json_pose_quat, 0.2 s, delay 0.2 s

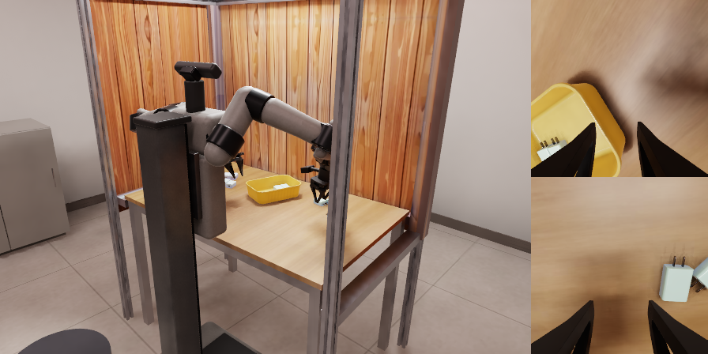R 422 -197 111, 2 17 -99, 100 -9 0, 43. L 364 195 135, 1 -40 -92, -55 76 -34, 33. Camera -803 -944 719, 72 60 -34, 64 -77 0
{"right": {"position": [0.422, -0.197, 0.111], "rotation": [0.056, -0.736, -0.672, -0.065], "gripper": 0.043}, "left": {"position": [0.364, 0.195, 0.135], "rotation": [0.054, 0.281, -0.938, 0.198], "gripper": 0.033}}

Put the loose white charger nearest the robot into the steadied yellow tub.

{"right": {"position": [0.464, -0.195, 0.097], "rotation": [0.084, -0.740, -0.661, -0.092]}, "left": {"position": [0.380, 0.205, 0.124], "rotation": [0.051, 0.373, -0.890, 0.259], "gripper": 0.034}}
